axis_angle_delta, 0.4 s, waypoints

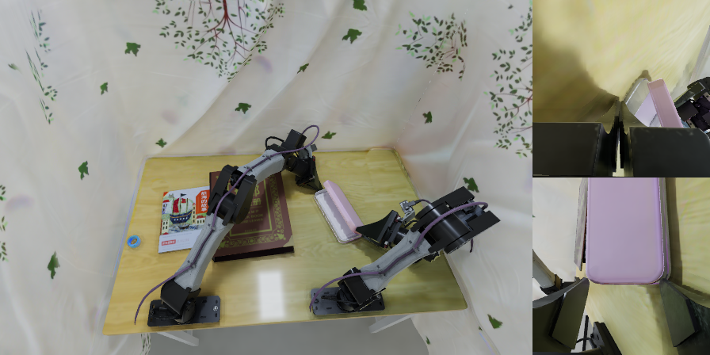R 186 -317 55, 67 70 -25, 13 -44 -89, 81. L 384 -217 12, -7 -76 -65, -21 -63 75, 0. Camera -169 -17 908, 56 -1 -83, -6 -100 -3

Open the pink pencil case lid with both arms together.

right position: -0.6 1.1 0.4; rotation: 0.89 0.43 0.15 6.8; gripper: 8.0
left position: -1.3 -0.2 0.1; rotation: -0.27 0.78 -0.56 2.7
